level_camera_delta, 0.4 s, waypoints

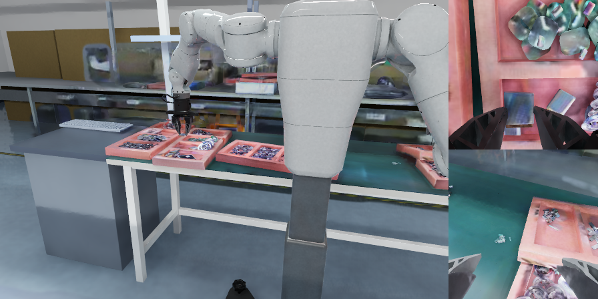R 752 297 1042, -6 61 79, 100 0 7, 79. L -190 382 1359, 0 100 0, 96 0 -27, 25. Camera 464, 0 32 95, 100 0 0

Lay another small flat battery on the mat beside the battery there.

L626505558509511500475
